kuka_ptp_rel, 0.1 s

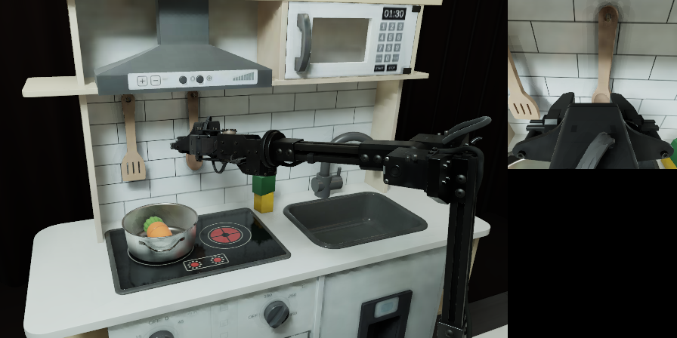R joints 27 7 3 -78 27 84, 446 144 274, 97 -1 -24, -2 -100 0, 35. Camera -228 362 497, 84 -41 -36, -43 -90 2

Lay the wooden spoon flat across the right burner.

PTP_REL {A1 -0.25, A2 0.35, A3 0.42, A4 -4.48, A5 -0.09, A6 4.52}
GRIP(34.4)
